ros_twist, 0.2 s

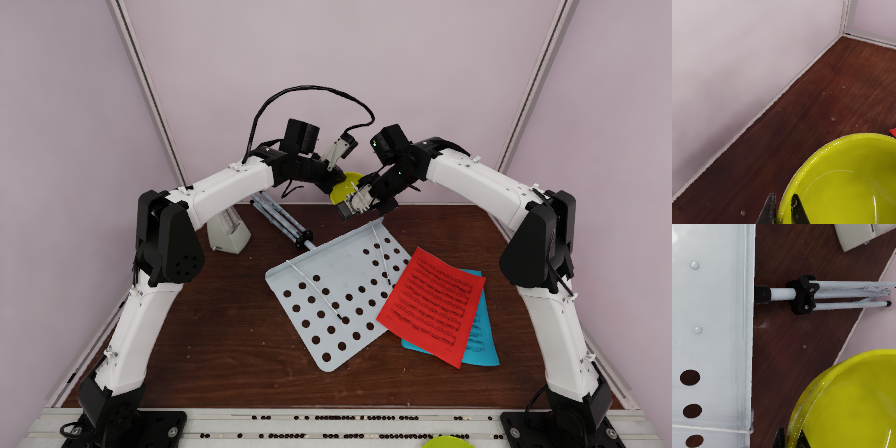R 437 -45 211, 35 49 -80, 60 53 60, 6. L 519 3 256, 61 -62 -49, -76 -63 -15, 9. Camera -169 19 649, 78 0 -63, 0 -100 1

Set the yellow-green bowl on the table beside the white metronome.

right_twist: {linear: {x: -0.001, y: 0.001, z: -0.002}, angular: {x: 0.01, y: -0.01, z: -0.01}}
right_gripper: {position: 0.000}
left_twist: {linear: {x: -0.003, y: 0.001, z: 0.000}, angular: {x: -0.01, y: 0.03, z: 0.02}}
left_gripper: {position: 0.000}
